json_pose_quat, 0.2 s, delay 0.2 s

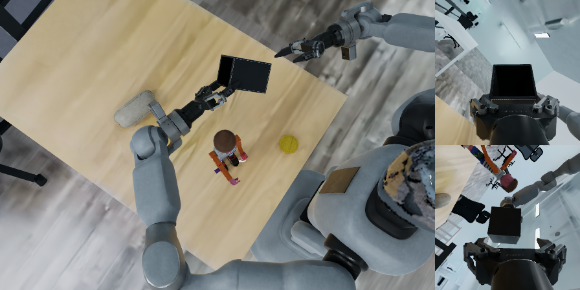R 379 -247 354, 46 88 11, -60 22 77, 101. L 466 -110 362, -27 -96 1, -59 17 79, 89. Camera 251 250 1356, 14 -18 -97, -82 -57 -1
{"right": {"position": [0.379, -0.247, 0.354], "rotation": [0.412, -0.070, 0.662, 0.623], "gripper": 0.101}, "left": {"position": [0.466, -0.110, 0.362], "rotation": [0.696, 0.630, -0.317, 0.138], "gripper": 0.089}}

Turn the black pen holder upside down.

{"right": {"position": [0.389, -0.232, 0.345], "rotation": [0.410, -0.059, 0.655, 0.632], "gripper": 0.102}, "left": {"position": [0.465, -0.110, 0.365], "rotation": [0.698, 0.627, -0.318, 0.138], "gripper": 0.047}}
